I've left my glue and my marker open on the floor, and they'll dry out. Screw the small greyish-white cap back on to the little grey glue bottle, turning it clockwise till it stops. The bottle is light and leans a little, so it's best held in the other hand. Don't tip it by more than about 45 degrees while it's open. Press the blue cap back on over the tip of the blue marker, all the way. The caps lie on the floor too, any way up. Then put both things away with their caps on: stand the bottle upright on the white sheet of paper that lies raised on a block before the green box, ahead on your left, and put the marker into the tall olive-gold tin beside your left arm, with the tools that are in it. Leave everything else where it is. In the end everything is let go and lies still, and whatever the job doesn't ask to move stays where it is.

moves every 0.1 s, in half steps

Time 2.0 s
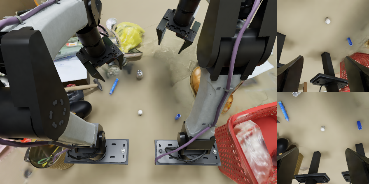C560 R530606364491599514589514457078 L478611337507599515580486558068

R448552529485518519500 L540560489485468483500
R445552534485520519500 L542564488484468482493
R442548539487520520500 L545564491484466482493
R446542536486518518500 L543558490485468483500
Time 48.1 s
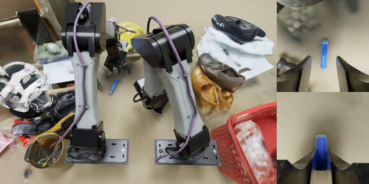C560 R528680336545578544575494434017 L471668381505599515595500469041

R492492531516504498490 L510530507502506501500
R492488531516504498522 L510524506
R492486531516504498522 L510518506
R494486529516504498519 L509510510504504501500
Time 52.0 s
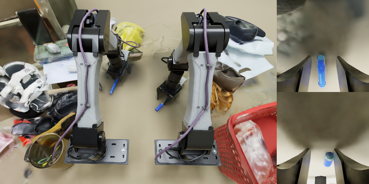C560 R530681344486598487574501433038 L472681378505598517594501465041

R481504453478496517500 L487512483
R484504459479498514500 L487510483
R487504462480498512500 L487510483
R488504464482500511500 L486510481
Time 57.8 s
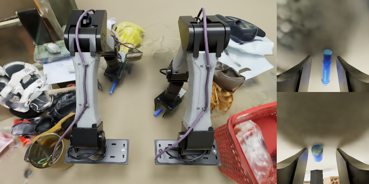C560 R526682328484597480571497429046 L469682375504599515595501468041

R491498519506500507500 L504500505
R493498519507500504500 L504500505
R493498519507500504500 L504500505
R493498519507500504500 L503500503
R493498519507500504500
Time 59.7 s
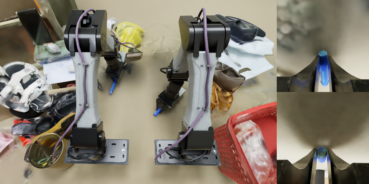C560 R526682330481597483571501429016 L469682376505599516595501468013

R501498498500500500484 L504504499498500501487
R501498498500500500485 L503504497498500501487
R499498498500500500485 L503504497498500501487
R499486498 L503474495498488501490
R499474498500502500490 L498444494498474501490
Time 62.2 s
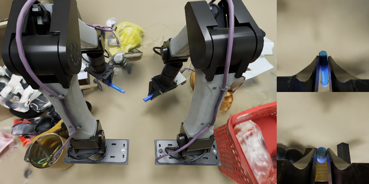C560 R514650335477597489549502413016 L467646349489599511554496584013

R470440513498522501490 L471446435495434505490
R470440511496522501490 L473448433493434504490
R470440511496520501490 L474450430493434504490
R472440510498520501490 L474450428493434504490
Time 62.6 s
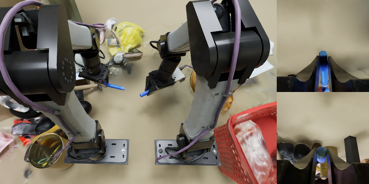C560 R510644336477597490543502410016 L465640344487599508531496595013

R472440510498522501490 L475452426493434504490
R471438508498522501490 L475452424491434505490
R471438508498522501490 L476452424491434505490
R470438511498522501490 L476454422491434505490
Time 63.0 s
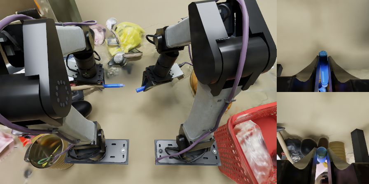C560 R506637338476597492536501407016 L464632337487599504499495600013

R471438508498520501490 L477454419491434505490
R479452506498516501490 L479468433489450505490
R487466504498512501490 L483482447489468505490
R492476500498510501490 L484494459489482505490
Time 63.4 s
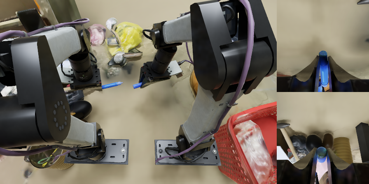C560 R504633339476597493530500405016 L462628332487599501478496598013

R494480502500506500490 L486494465491488505490
R493480504 L485494469491490507490
R493480504 L486494471491492507490
R493482506 L489494474493494506490
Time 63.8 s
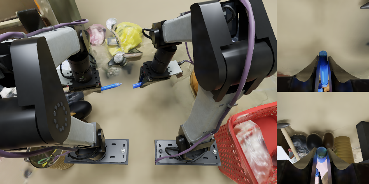C560 R504631339476597493529500404016 L461628330486599498475499597013

R497486503 L491496482497496503490
R499494502 L495498489
L497498497
hold
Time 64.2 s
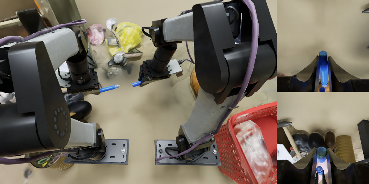C560 R503630339475597494528501404016 L460627327485599496473500596013

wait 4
L501500504
hold
hold
hold
R495502497498500507490 L502518499501504498490
R488504495497500513490 L505536495502506493490
R482506495497500511490 L503534495502504493490
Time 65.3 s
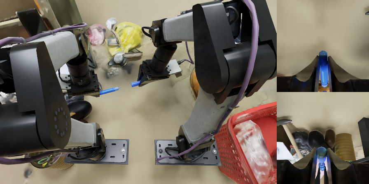C560 R502630339473596493528501404016 L460629326485599495473501596013

R481508493498500507490 L505522505505504495490
R479510491 L505508517507504496490
R475512492 L506506515507504496490
R471512492 L507506510505504495490
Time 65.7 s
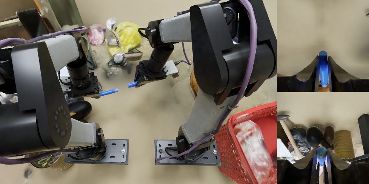C560 R499629338471595492530501404016 L460631326485599495473501596013

R469512494 L509506510503504495490
R464512491 L507504509503504495490
R460512490 L505504505
R449512487 L510504506
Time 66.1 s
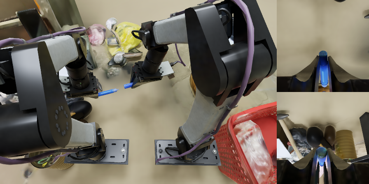C560 R495630337474596492528500404016 L458631326483598496474500596013

R439510484 L514502506502502493490
R432502482497500526490 L532492512508504475490
R428492481490496546490 L548480516512504455490
R430488480486494562490 L557474517518504437490
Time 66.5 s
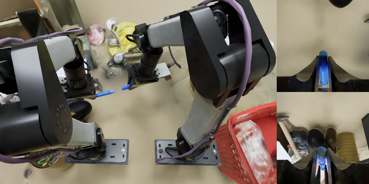C560 R491630335472596493528500404017 L458632325488599496474501596013

R432482480481494574490 L565466517521506428490
R453490488481496572490 L542464509518504437490
R469496492482496569490 L530462504517506443490
R471494492484496569490 L532462502517506441490
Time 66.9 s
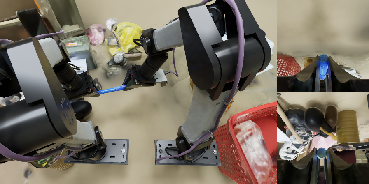C560 R487630334448584485527499404017 L461629327515599506473499596013

R473490493487496570490 L531462500515508442490
R470482490487496570490 L540460495510506439490
R469474486483494573490 L550456492507504438490
R460454476485494571490 L567452485503504437490
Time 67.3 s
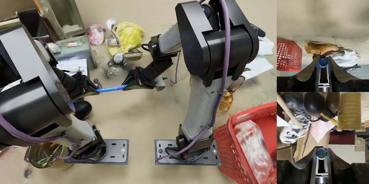C560 R486631335431570480528500404017 L461627328536593512474497597013

R450436470485492571490 L579448480497502437490
R443416466484492569490 L593442476492502436490
R437402460481490574490 L606438470489500432490
R441408459482490568490 L601442467486500435490
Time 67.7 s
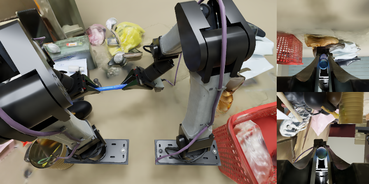C560 R486629335426565480527501404017 L462625328541590515475495597013

R441410459481490566490 L601444467485500438490
R455436467485492552490 L579456471486500450490
R466458474489494541490 L562464476489500461490
R468460474489494541490 L560466477488500464490
R476474480490496532490 L544472479490500472490
R485484483492498525490 L534476482492498477490
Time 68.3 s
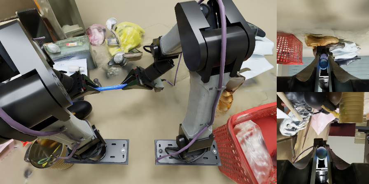C560 R486629335426564480527502404016 L462625328541590515475495597013

R490492486493498521490 L525478485491498484490
R495500489496498516490 L517482487492498488490
R494500487494498516490 L519482486492498488490
R497504490496500514490 L511484489493498490490
R502510491497500511490 L507484490494498493490
R505514495498500507490 L502486491493498496490
R509518495497500505490 L498488492493498498490
R511522495499500502490 L492488492494498502490
R512526497498500501490 L490490493495498504490
R511526495 L490490494495498504490
R511524495 L490490493495498504490
R511524495 L490490494494498502490
R512524497 L490490494494498502490
R512524497 L490490494495498504490
R511524495 L490490494495498504490
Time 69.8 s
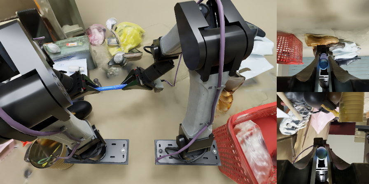C560 R485630335424562479528501404016 L462625328542590515475495597013

R511524495 L490490494495498504490
R512522497 L490492494
R513522496502502493490 L491496496
R514520498502502491490 L491498498
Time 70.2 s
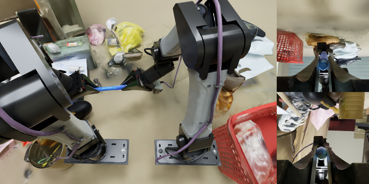C560 R485630334422559478528501404016 L462624327542590513475498597013

R513520501501502489490 L492498500
R512518505503502489490 L491498505
R512518505503502489490 L491500505
R514518504503502487490 L493500504
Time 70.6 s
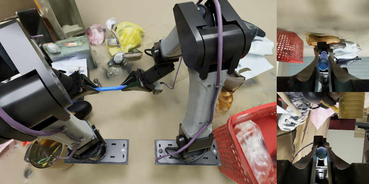C560 R485630334421558479527502404016 L462624327542590512475498597013

R514518504503502487490 L493500504
R514518504503500487490 L493500504
R514518504503500487490 L493500504
R514518504503502487490 L493500504
R514518504503502487490 L493500504
R514518504503502487521 L493500504
R514518504503502487521 L493500504
R512518505503502487517 L493500504
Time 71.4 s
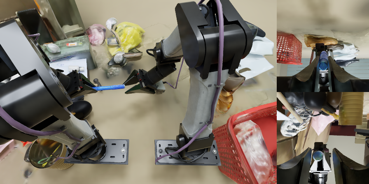C560 R488633335425563481526502404035 L460623328540591513474497596013

R495498497 L508504498
R484486496498498507500 L512506497
R484484494496498509500 L512506497
R484482494496498509500 L510506497
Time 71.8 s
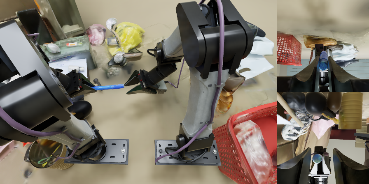C560 R489635335427566481526502404036 L459623328539591514474496596013

R503476503507492510526 L484498482495504504490
R522470512518488514526 L459490466490508509490
R536468517522484512517 L444484457487508512490
R520468526531480514500 L430476457489512522490
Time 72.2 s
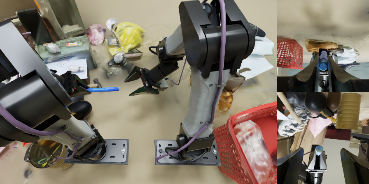C560 R491632337426565483531511406062 L453623326533593513475496597013

R499472527537476514500 L427474456492518529490
R478478527542472515500 L425472455493520535490
R466480528544470517500 L423468455494522539490
R458482535549468518500 L421464456494522539490
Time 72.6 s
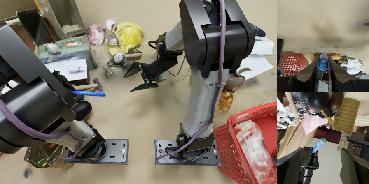C560 R489630339425565485542529414062 L442619321517598512484491598013

R456482543553470518500 L422466458494522539490
R455484548555470518500 L419466456494520539490
R456482550555470520500 L420464458495520541490
R454482552555470520500 L416462459495520543490
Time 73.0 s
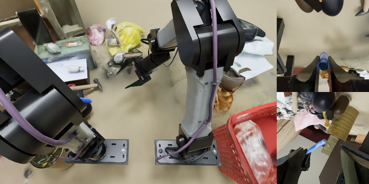C560 R483629344424564488552549430062 L431615316500599511494489599013

R454482552557470519500 L413462462498520546490
R456482550557470519500 L413466458501520548490
R454482550557470519500 L414466453503522549490
R454482550557470519500 L421472439503522549490
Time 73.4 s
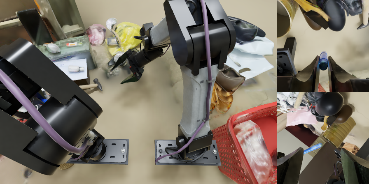C560 R477628348422561492557566451062 L422610309481597513504487599013

R454480552558470521500 L432480428501524548490
R454480550557470519500 L443492416500524544490
R456480550557470519500 L450494417499524542490
R464482541546476516500 L456496440500522535490
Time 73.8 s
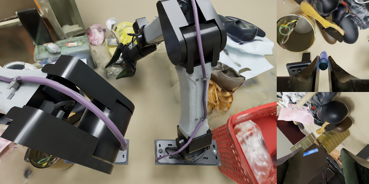C560 R471628353419558494558577474062 L416609294464592514511489599013

R461484540549474518500 L459502449499524534490
R458486541550474517500 L455508450499524534490
R450486545555470520500 L457522450498518530490
R445484549560468521500 L455528459495516528490
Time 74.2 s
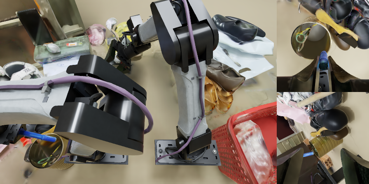C560 R466628356417556495556583496062 L414613284456589515518492598013

R445484549562468522500 L457538479496514524490
R445486549562468522500 L457544489498510521490
R443488547562468522500 L458546497500506521490
R440488546562468522500 L458548499502504520490
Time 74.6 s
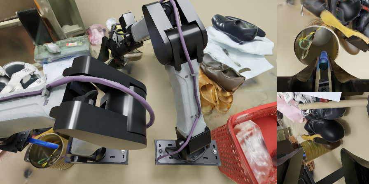C560 R460629359415552495550584520062 L414621282455588515522495597013

R440488546562468522500 L456548500501502518490
R440488544564466521500 L457550502503502518490
R440490544564468521500 L459552501502502516490
R440490544564468521500 L463552500502500516490
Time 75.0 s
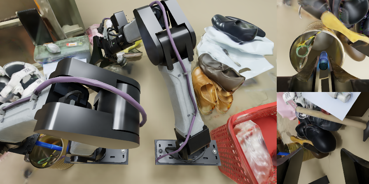C560 R452631363412548494539578549062 L413633282453587515523495597013

R439490542564468521500 L465546501502500514490
R438490545564466521500 L467542501502500514490
R437490543564466521500 L469536500501500512490
R439490542564466521500 L473534501503500512490
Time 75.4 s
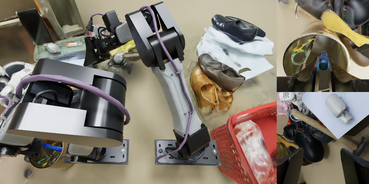C560 R445633367411545492527567569062 L414641282454587515523495597013

R440490540562468522500 L473528501503500512490
R440490540562468522500 L475524501503500512490
R442492537563468524500 L475522501503500512490
R443492535563466524500 L475520501503500512490
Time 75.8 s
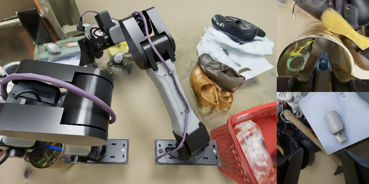C560 R438635370410541489513550586062 L414646282454587515523495597013

R458490526549474519500 L475512501503500512490
R461492523549476519500 L475512501501500512490
R466494518549476518500 L475514501501500512490
R468494519544478517500 L480514502503500510490
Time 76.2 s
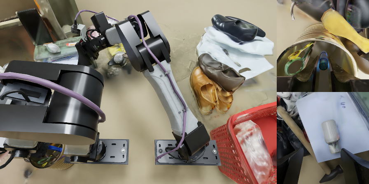C560 R433637372409539486499531595062 L414650282453587515523495597013

R469492517540480516500 L485514500502500506490
R475490515533482516500 L485510500502500506490
R477490515532484516500 L490512501
R477490515532484516500 L496514501502500501490
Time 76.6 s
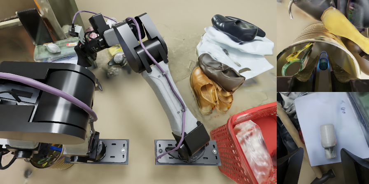C560 R431638372409538484492521597062 L414651282453587515523495597013

R477492513531484514500 L496514501
R475490513529486515500 L494512500
R479486512525488514500 L492508500
R483484513518492512500 L488504501
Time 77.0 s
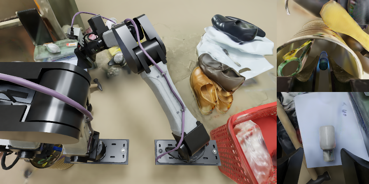C560 R430640372409538482487513598062 L416653282454588515523495597013

R483484515516494512500 L485500500
R485484514513494511500 L485500500
R485484514513494511500 L488502501
R487486512511496509500 L488502501
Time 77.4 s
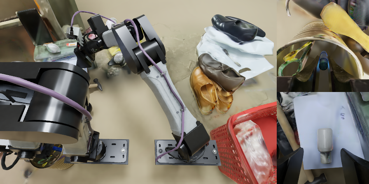C560 R429639373409536482485509598062 L415653282453587516523495597013

R492490508508498506500 L490500501
R495494505 L492500500
R499498502 L494498502
hold
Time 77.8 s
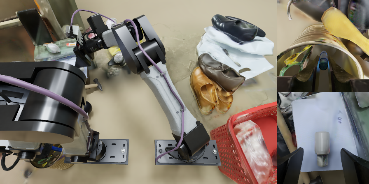C560 R428638374408535483483506598062 L414653282452586516523495597013

hold
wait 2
L502500499499500498514
L502500499499500498513
L502500499499500498512
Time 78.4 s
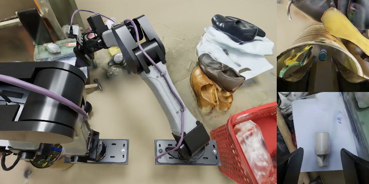C560 R428638374408535483483506598062 L414653282452586516523495597025

hold
hold
hold
R489514497 L502470499
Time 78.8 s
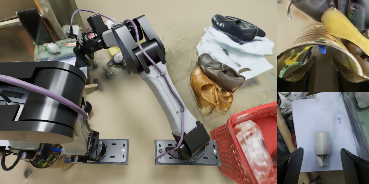C560 R428638374408535483483506598062 L414653282452586516523494597025

R475528492499498498500 L502440499
R476528494 L498438501
R469532494 L500430500
R470528498501500498500 L518434499499500490500
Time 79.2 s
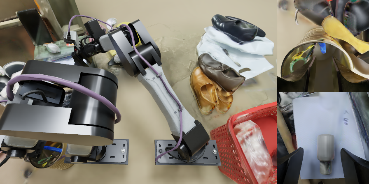C560 R424643371409535479480507598062 L412643282450585516523495597025

R477516506 L520448498499500490500
R479514508 L514440498500500494500
R486514508 L520446498500500492500
R486514510501506498500 L516442500500500492500
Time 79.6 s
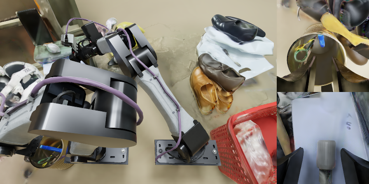C560 R421646370409535478478506597062 L413635282451586516523495597025

R491512511501506496500 L510454499
R493508512501506496500 L510462499
R495504512501506496500 L515468500
R497506511501506496500 L508462500
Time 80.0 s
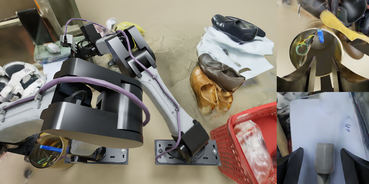C560 R419646371409534478478505597062 L414630282454587516523494597025

R498510509498506494500 L502460499
R500514506498506494500 L502464499
R500514506498506494500 L502468499
R500512506498506494500 L502468499
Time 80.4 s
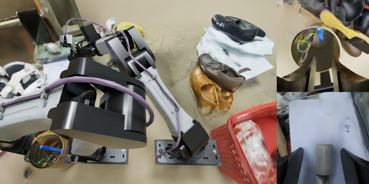C560 R419647371409534478478505597062 L414626282454587516523494597025

R500512506498506494500 L500468500
R500510506498506494500 L498470501
R500508506498508494500 L498476501
R500508508498508494500 L498480499
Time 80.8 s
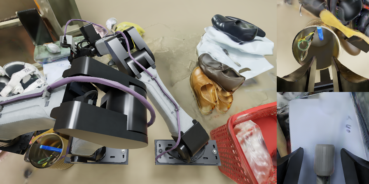C560 R419647371409534478478505597062 L414624282455588516523494597025

R502508508498508494500 L498484499
R502506508499506496500 L496482499
R502504506 L496482499
L496482499
